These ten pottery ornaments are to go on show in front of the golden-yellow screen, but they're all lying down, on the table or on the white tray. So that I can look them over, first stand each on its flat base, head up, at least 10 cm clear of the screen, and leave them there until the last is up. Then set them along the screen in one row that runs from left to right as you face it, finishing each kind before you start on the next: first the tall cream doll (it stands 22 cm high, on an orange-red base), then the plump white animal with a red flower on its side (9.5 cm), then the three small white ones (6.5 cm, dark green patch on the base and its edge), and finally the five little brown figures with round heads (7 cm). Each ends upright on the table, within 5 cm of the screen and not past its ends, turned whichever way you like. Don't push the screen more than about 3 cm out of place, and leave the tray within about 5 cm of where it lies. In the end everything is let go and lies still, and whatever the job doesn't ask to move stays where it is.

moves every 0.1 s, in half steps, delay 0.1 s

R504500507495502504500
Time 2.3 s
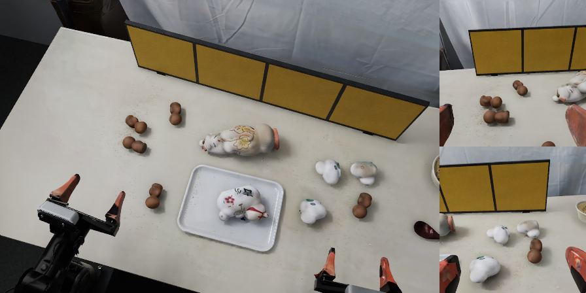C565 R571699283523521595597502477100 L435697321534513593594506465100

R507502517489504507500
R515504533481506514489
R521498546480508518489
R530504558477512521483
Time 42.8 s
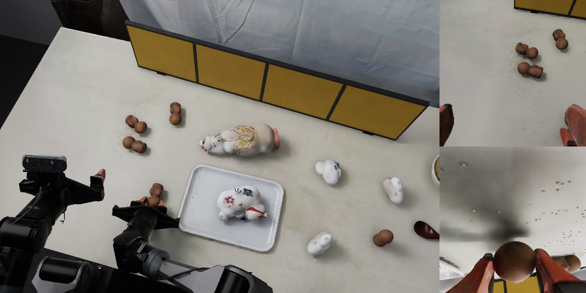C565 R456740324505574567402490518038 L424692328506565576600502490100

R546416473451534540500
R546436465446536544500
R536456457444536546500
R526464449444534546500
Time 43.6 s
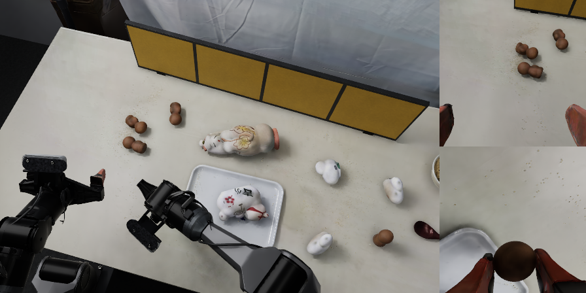C565 R467726314484597518428476565038 L424692328506565576600502490100

R474486472445536548500
R470490481445536548500
R465492495447536548500
R466498505449538547500
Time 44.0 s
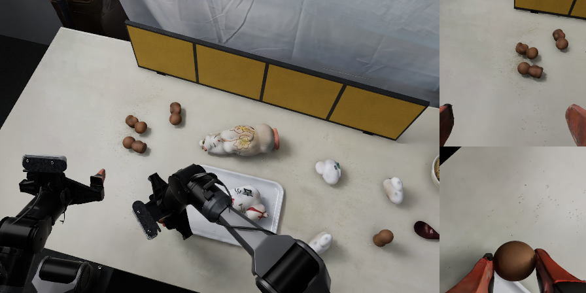C565 R464725311461592494449484585038 L424692328506565576600502490100

R469502515454536544500
R471500522459534540500
R477512521471526531500
R482526517482520524500
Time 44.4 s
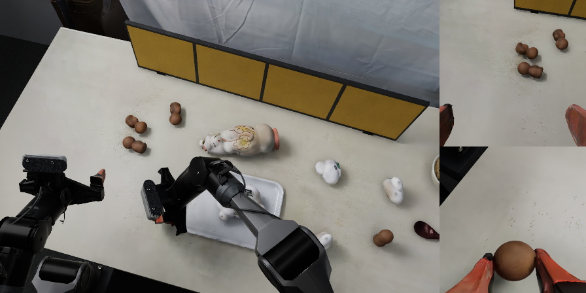C565 R460728313441578482469499595038 L424692328506565576600502490100

R488526508492510515500
R492520502496506507500
R494510502
R494504502
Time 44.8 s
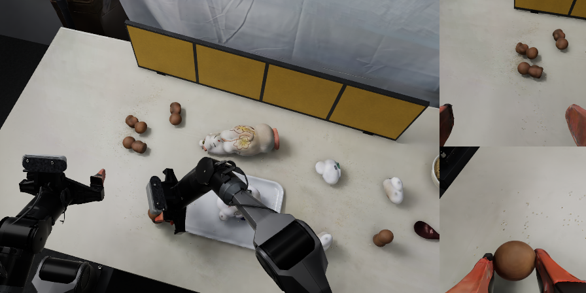C565 R459733315435574481476503597038 L424692328506565576600502490100

R494504502
R496508501
R498510501
R498512499
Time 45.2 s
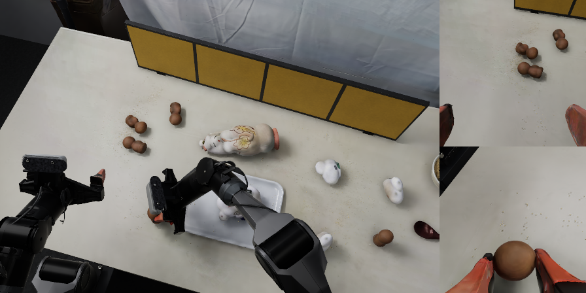C565 R458734315434573482476502597038 L424692328506565576600502490100

R499512498
R499512498
R499512498500502500532
R501512498500502500532
